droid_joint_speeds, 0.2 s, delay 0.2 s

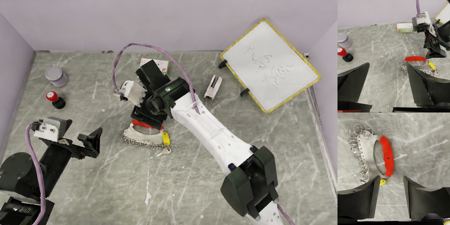R joints 37 143 133 -56 -14 -33, 427 48 73, 17 43 -89, 95 -30 4, 53. L joints -7 63 22 29 7 1, 351 236 179, 95 -26 -17, -25 -97 3, 91. Camera 147 -9 746, 40 1 -92, 1 -100 -1

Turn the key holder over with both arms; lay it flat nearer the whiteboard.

[0.01, 0.04, 0.05, -0.04, 0.02, -0.01, 0.43, 0.00, 0.00, 0.00, 0.00, 0.00, 0.00, 0.00]
